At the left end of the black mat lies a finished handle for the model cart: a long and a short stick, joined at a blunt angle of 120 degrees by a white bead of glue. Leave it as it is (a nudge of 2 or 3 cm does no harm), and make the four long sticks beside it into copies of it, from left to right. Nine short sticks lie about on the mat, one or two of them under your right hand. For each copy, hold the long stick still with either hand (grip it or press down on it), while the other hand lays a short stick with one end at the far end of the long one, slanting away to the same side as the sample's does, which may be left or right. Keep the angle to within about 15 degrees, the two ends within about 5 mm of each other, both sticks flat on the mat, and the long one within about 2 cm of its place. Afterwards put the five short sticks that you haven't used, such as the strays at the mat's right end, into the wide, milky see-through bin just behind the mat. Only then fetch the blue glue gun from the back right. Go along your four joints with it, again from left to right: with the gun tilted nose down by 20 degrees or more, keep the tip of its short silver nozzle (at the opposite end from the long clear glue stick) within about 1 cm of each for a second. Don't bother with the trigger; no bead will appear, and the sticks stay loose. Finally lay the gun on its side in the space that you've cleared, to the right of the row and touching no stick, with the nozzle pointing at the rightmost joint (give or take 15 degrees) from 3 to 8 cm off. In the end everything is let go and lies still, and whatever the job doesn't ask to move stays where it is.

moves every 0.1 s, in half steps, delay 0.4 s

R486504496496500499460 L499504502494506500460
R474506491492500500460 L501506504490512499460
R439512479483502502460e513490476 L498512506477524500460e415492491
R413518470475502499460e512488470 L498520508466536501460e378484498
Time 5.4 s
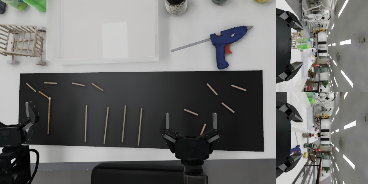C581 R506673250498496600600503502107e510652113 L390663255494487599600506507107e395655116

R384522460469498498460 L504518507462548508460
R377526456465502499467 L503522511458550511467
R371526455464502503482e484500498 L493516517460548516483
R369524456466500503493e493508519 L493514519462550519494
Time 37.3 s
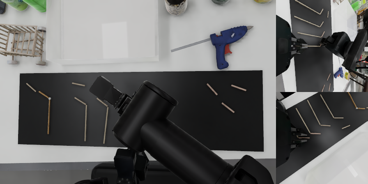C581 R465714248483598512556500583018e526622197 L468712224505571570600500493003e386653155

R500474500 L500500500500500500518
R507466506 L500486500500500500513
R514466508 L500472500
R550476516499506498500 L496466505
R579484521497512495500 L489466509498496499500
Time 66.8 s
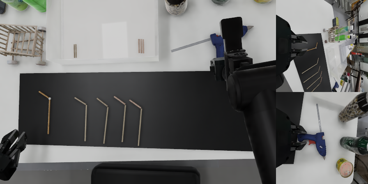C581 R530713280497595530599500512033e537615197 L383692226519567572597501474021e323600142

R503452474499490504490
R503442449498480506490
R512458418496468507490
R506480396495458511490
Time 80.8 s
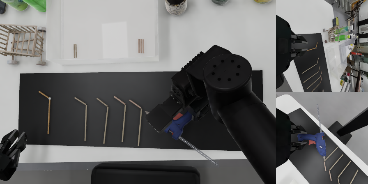C581 R507699243500594465429524566033e541601201 L383692226519567572597501474021e323600142

R505528495
R498514499
R500508500
R502506501
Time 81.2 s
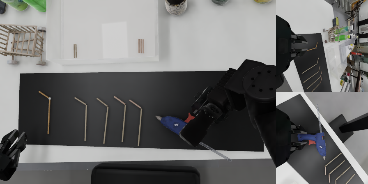C581 R515709241481595477422500562033e546606196 L383692226519567572597501474021e323600142

R500504500
hold
hold
hold
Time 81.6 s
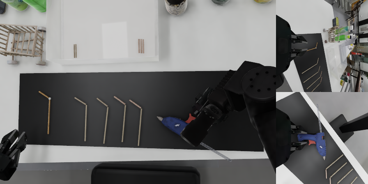C581 R516712241481595477422500562033e544608196 L383692226519567572597501474021e323600142

hold
R500500500500500500520
R500500500500500500520
R500500500500500500518
R500500500500500500505
R503490503
R505480505
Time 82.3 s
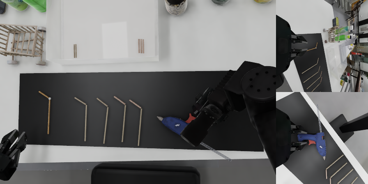C581 R516712241481595477422500562033e544609197 L383692226519567572597501474021e323600142

R516450509
R523426508
R534410505
R536406497
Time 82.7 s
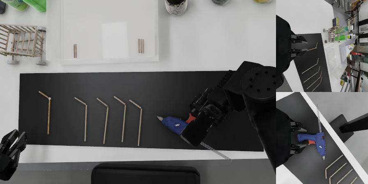C581 R515712241481595476422500562051e544608197 L383692226519567572597501474021e323600142

R535422495
R529436493
R521458493
R513472497
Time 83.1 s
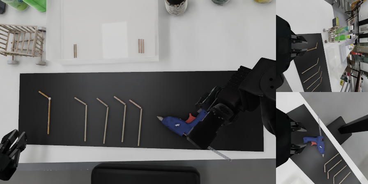C581 R520698241482595476421501562051e553600194 L383692226519567572597501474021e323600142

R506486500
R504494501e506506491
Re504508493
hold
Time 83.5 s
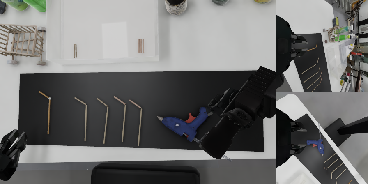C581 R525687239481595476422500562051e561593189 L383692226519567572597501474021e323600142

R505502497
R504500499
hold
hold
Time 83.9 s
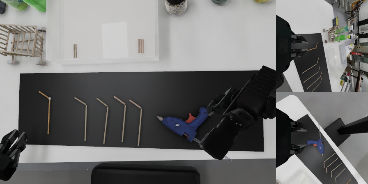C581 R525686239481595477422499562051e562593188 L383692226519567572597501474021e323600142

hold
hold
hold
hold
